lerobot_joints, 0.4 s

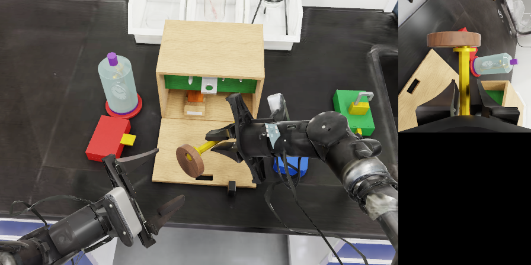R joints 17 108 -83 63 48 26, 415 -17 208, 32 76 -57, 55 34 76, 11. L joints -22 88 -29 34 -54 24, 328 62 215, 65 -76 -10, 60 42 68, 85. Camera 17 -17 816, 56 4 -82, 7 -100 0
{"right_j1.pos": 17.3, "right_j2.pos": 108.2, "right_j3.pos": -82.9, "right_j4.pos": 62.9, "right_j5.pos": 48.3, "right_j6.pos": 26.0, "right_grip.pos": 12, "left_j1.pos": -21.9, "left_j2.pos": 88.3, "left_j3.pos": -29.0, "left_j4.pos": 34.5, "left_j5.pos": -54.1, "left_j6.pos": 23.8, "left_grip.pos": 96}

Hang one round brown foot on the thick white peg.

{"right_j1.pos": 17.4, "right_j2.pos": 108.4, "right_j3.pos": -83.1, "right_j4.pos": 63.1, "right_j5.pos": 49.4, "right_j6.pos": 26.4, "right_grip.pos": 0, "left_j1.pos": -22.1, "left_j2.pos": 88.8, "left_j3.pos": -29.0, "left_j4.pos": 33.6, "left_j5.pos": -54.0, "left_j6.pos": 23.8, "left_grip.pos": 96}
